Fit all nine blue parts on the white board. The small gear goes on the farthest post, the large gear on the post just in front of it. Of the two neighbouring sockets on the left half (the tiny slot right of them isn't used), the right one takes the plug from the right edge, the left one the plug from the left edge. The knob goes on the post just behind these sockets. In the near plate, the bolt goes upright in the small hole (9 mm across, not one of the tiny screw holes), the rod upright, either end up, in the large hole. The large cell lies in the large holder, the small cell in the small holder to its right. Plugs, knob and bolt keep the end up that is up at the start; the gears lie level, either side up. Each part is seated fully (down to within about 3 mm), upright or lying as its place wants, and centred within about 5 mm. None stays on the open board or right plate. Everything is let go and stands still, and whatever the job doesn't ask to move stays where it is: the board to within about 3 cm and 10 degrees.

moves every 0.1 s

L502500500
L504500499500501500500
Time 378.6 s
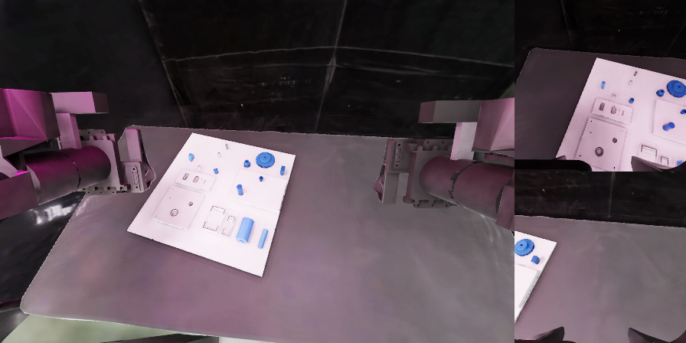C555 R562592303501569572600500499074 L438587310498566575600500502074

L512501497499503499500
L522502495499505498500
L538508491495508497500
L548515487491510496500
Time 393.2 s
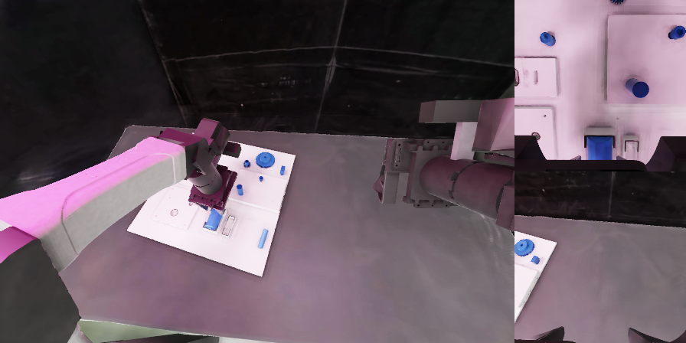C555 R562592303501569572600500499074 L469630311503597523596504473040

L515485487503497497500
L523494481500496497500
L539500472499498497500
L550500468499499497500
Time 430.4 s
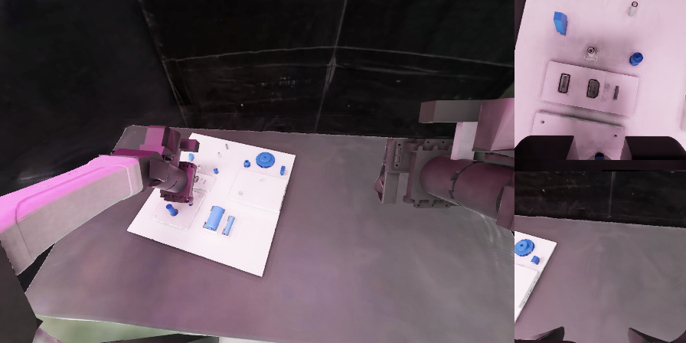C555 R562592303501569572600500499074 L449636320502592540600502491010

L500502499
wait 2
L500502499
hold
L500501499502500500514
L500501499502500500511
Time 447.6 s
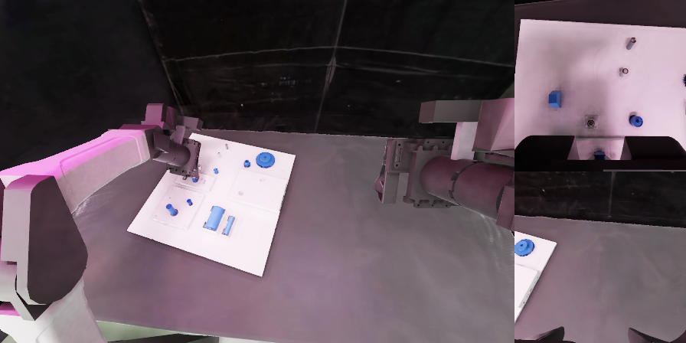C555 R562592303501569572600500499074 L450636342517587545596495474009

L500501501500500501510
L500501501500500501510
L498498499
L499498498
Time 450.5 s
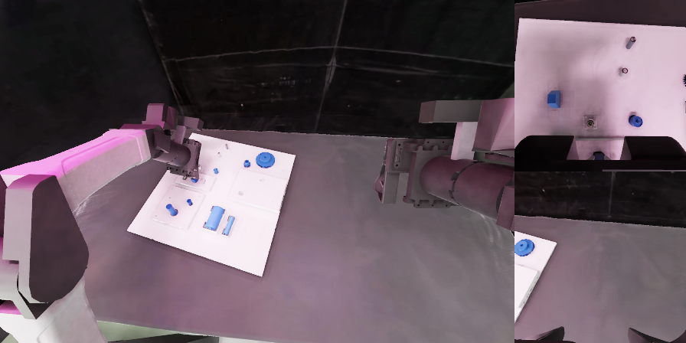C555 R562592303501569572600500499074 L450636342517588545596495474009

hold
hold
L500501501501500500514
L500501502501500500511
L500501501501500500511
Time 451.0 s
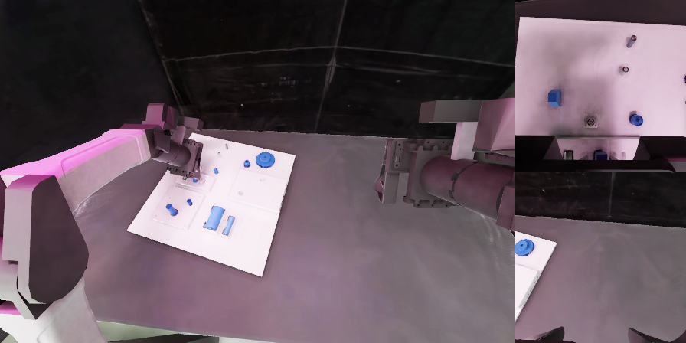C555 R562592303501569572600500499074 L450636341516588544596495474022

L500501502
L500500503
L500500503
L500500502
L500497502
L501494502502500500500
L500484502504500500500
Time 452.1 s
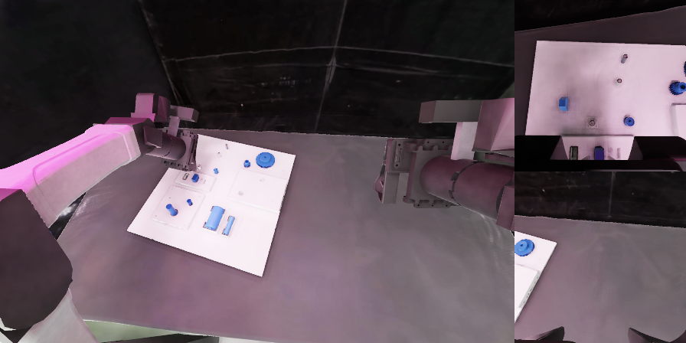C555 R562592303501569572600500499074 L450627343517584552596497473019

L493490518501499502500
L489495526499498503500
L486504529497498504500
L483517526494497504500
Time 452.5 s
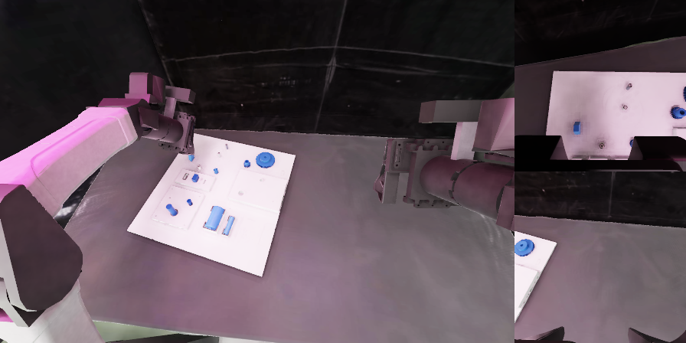C555 R562592303501569572600500499074 L448619353515580558597501474019

L482524521492497504500
L484528517492497503500
L486528516493497503500
L489530511492498502500
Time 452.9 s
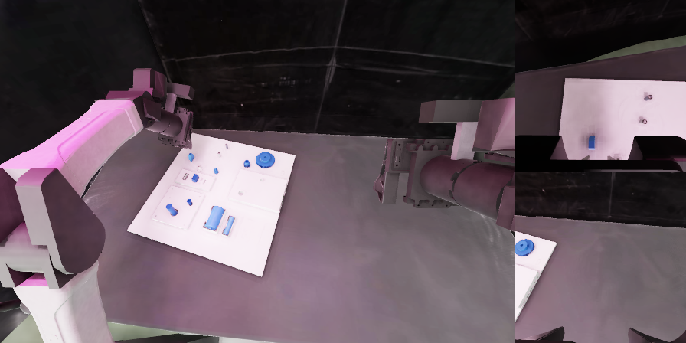C555 R562592303501569572600500499074 L444622360511582556597503477019

L491533507492499501500
L493531502492499501500
L494528498493499500500
L496522498494499500500
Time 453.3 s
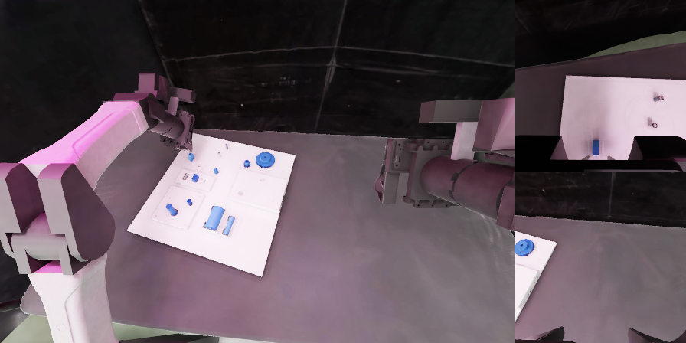C555 R562592303501569572600500499074 L443627361510584554597503477019

L496517500495500500500
L496517500496500500500
L497517500496499500500
L496517499496499500500
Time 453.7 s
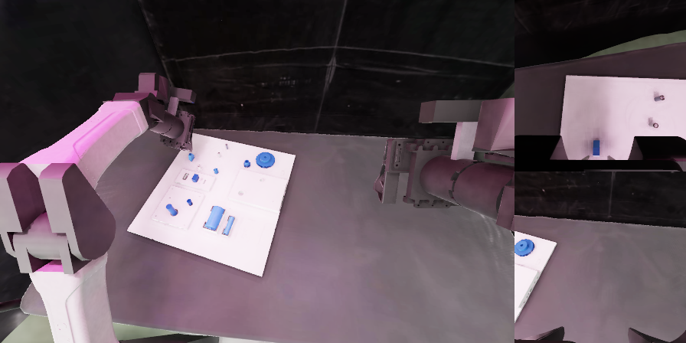C555 R562592303501569572600500499074 L443628361510584553597503477019

L497516499496499500500
L498511499497500500500
L499503500
L500497501
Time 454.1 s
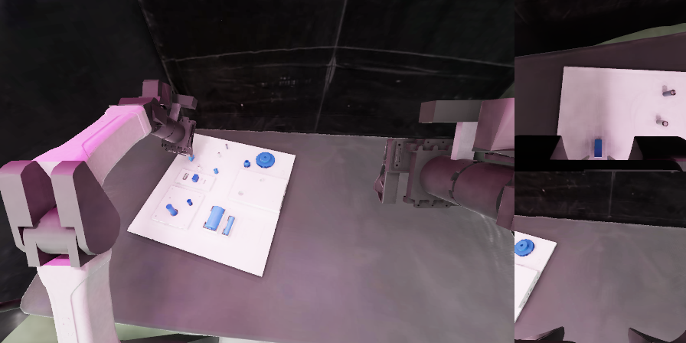C555 R562592303501569572600500499074 L442632360510586550597502477019

L501495502
L501497501
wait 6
L501501501
L501503503
L501507504
L502510505499500500500
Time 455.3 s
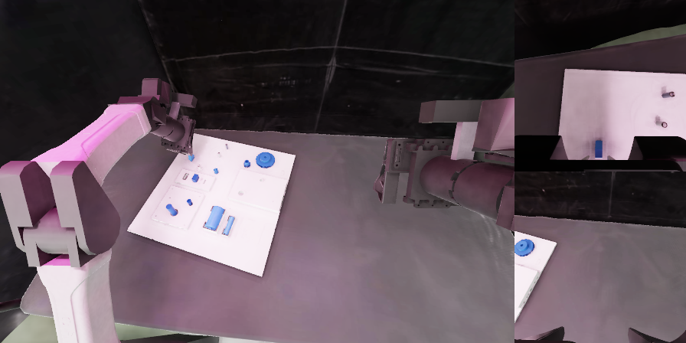C555 R562592303501569572600500499074 L442631361510586550597502477019

L501513505
L501516505498500499500
L501515501
L501513502
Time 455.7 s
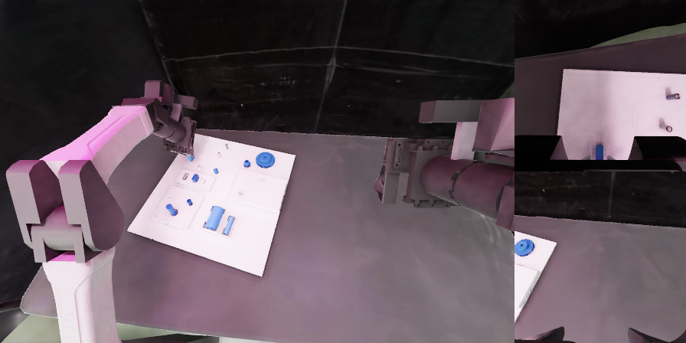C555 R562592303501569572600500499074 L442634362510586549597502477019

L501509501
L501507502
L501507502
L501507502
L501507502
L501507502
L501506502
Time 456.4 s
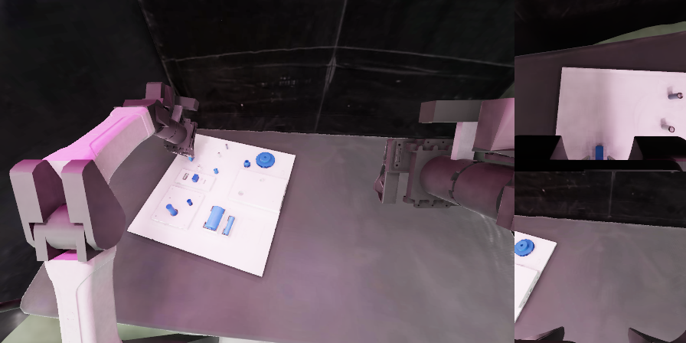C555 R562592303501569572600500499074 L442635362510587549597502477019

L501503502
L501500502
L501497502
L501497502
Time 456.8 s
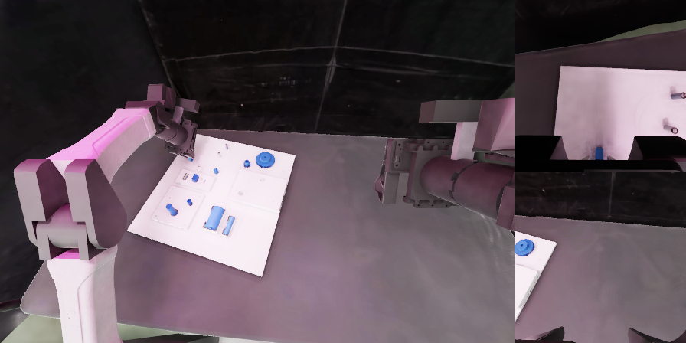C555 R562592303501569572600500499074 L442637362510587548597502477019

L501498501
L501498500
L501498500
hold
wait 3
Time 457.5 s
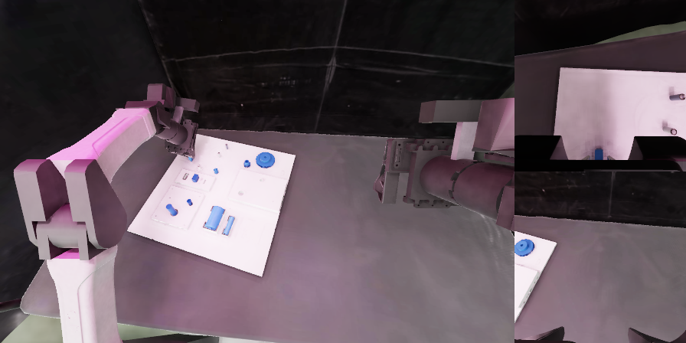C555 R562592303501569572600500499074 L442636362510587549597501477019

L500499500500500500480
L500499500500500500480
L500499499500500500492
L500499499500500501494
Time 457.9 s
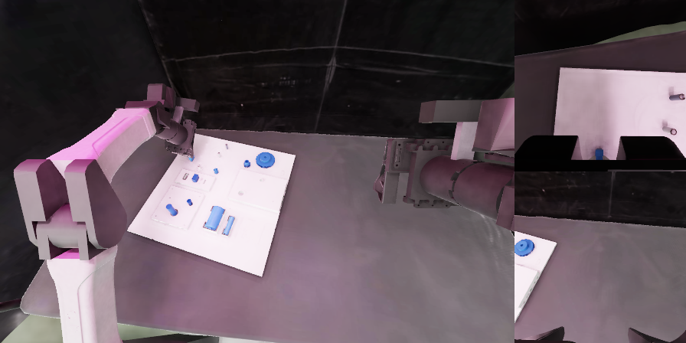C555 R562592303501569572600500499074 L442636362510587549597501477006

L500499500500500501494
L500499500500500500494
L500496499
L500493499
L500483499503500500494
L500473498504500500494
L499468494505500500494
L499463491506500500494
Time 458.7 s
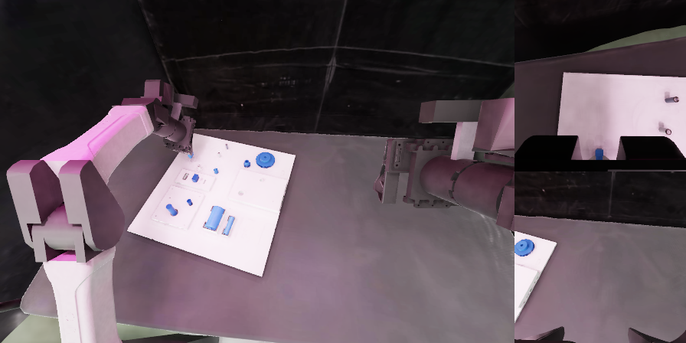C555 R562592303501569572600500499074 L442632362511585551597502477006

L499471483504501500494
L498482478501502500494
L497494472
L496501468497503499494
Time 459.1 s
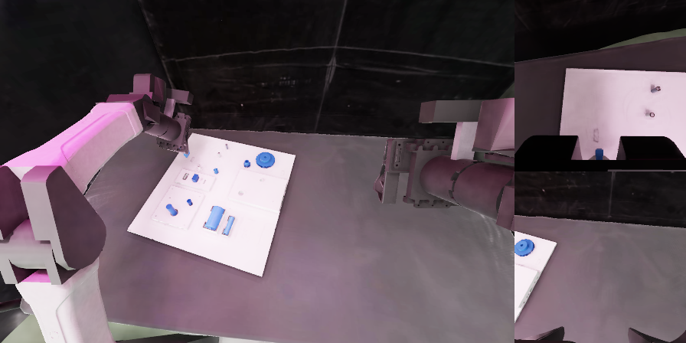C555 R562592303501569572600500499074 L442626357511584553597502476006

L495502467497503499494
L495499470499503499494
L496502477500502500494
L497506482499502500494
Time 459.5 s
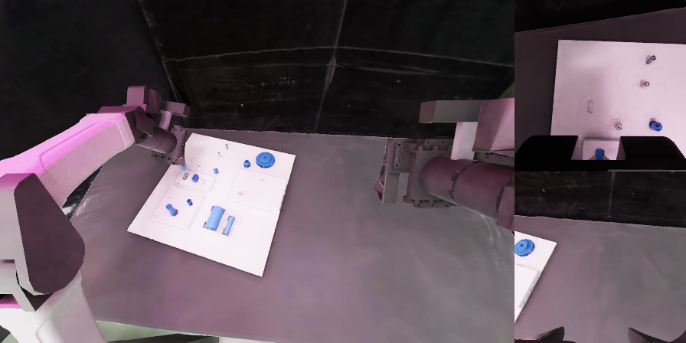C555 R562592303501569572600500499074 L441628346513587548597500475006

L498512490498502500494
L498516493497502500494
L498515495497502500494
L498515496497501500494
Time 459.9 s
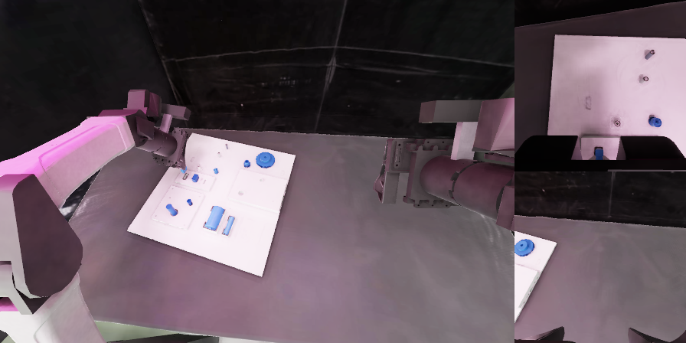C555 R562592303501569572600500499074 L442629345513587547597499474006

L497515495497501500494
L497515495497501500494
L498515495497501500494
L498515494497501500494
L498515494496501500494
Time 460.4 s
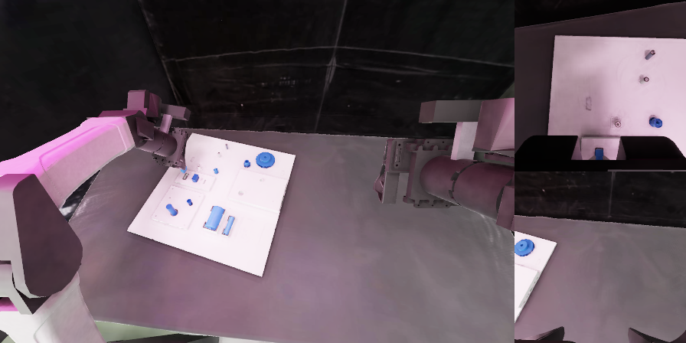C555 R562592303501569572600500499074 L441630345514587547596499474006

L498514494496501500494
L498509497
L499505497
L500501498
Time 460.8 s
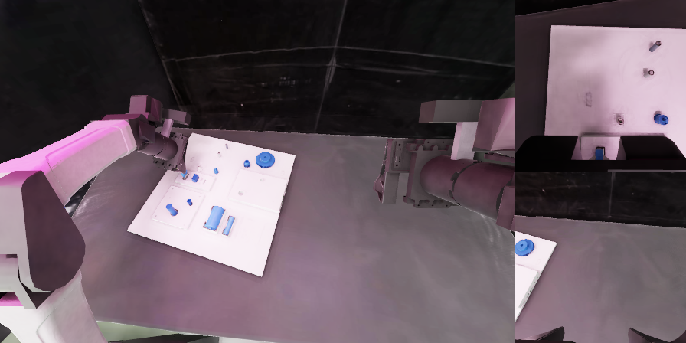C555 R562592303501569572600500499074 L441633344514588545596499473006

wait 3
L501502498
L501504498
L501506498498500500494
L501505501
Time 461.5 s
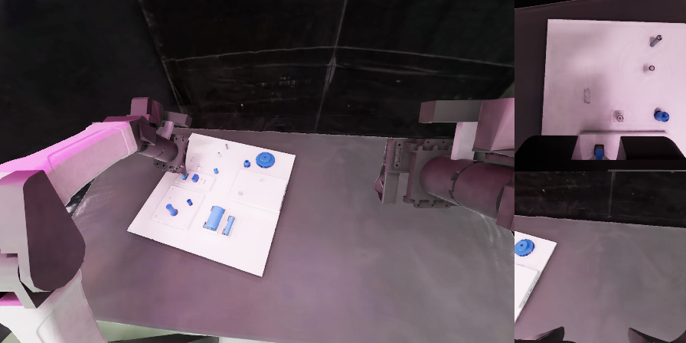C555 R562592303501569572600500499074 L441635343514589543596498473006

L500505502
L500505502
L500505502499500500494
L500505502
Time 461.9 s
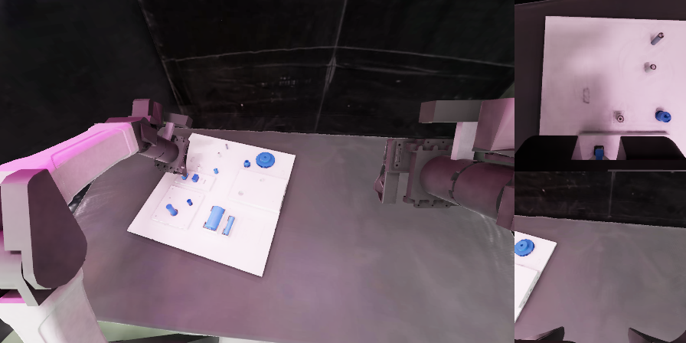C555 R562592303501569572600500499074 L441636343514589542596498473006

L500505503
L500503502
L500502502
L500502502
L500502502
L500502503
L500502502
L500502502
L500502502
L500502502
L500502502
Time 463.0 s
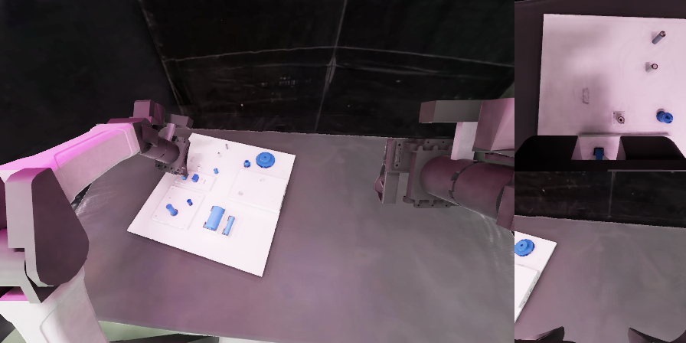C555 R562592303501569572600500499074 L441637343514590542596497473006

L500501502
hold
hold
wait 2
L499500500500499501514
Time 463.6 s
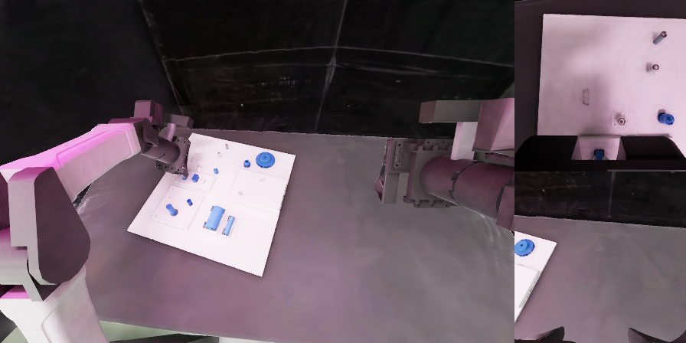C555 R562592303501569572600500499074 L441637344514590542596497473007

L499500500500499501510
L499500500500499500510
L497499501
hold
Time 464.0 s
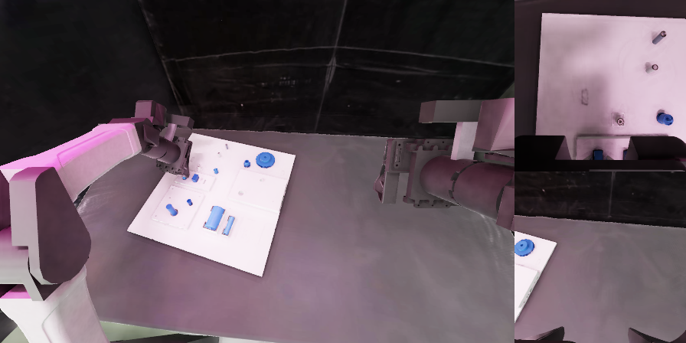C555 R562592303501569572600500499074 L441637344514590542596497473016

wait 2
L499496501
L499493501501500500500
L499481501504500500500
L500470501507500500500
L505456502510501500531
L511444503514501500531
L527442506515503500519
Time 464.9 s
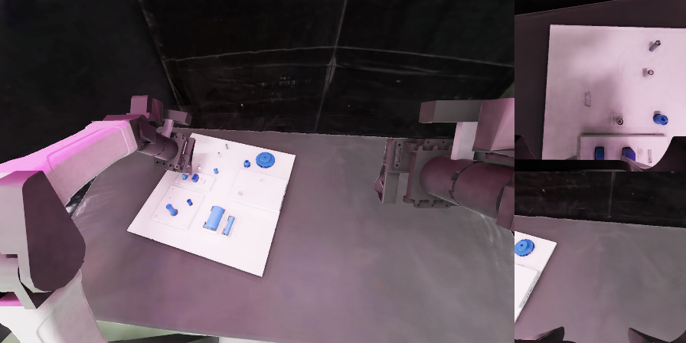C555 R562592303501569572600500499074 L441631345513588546596499473049

L540448508514504500500
L563464512512506499500
L577474515510507498500
L585477520511506496500
